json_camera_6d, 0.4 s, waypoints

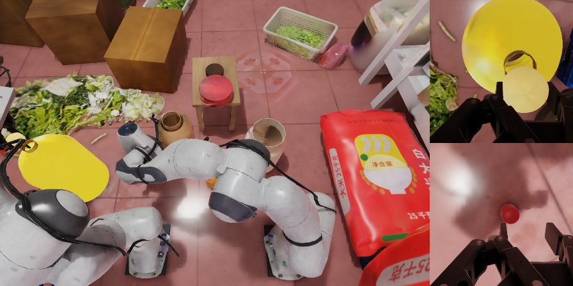R -327 151 1068, -6 58 81, -53 67 -52, 50. L -670 -9 762, 2 47 88, 10 88 -47, 53. Camera 1107, -2 -46 -89
{"right": {"position": [-0.327, 0.151, 1.068], "rotation": [0.845, 0.463, -0.266, -0.530, 0.670, -0.519], "gripper": 0.050}, "left": {"position": [-0.670, -0.009, 0.762], "rotation": [0.994, -0.099, 0.035, 0.104, 0.879, -0.465], "gripper": 0.053}}

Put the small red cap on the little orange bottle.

{"right": {"position": [-0.328, 0.154, 1.077], "rotation": [0.861, 0.444, -0.249, -0.507, 0.700, -0.503], "gripper": 0.050}, "left": {"position": [-0.670, -0.009, 0.762], "rotation": [0.994, -0.099, 0.035, 0.104, 0.879, -0.465], "gripper": 0.013}}
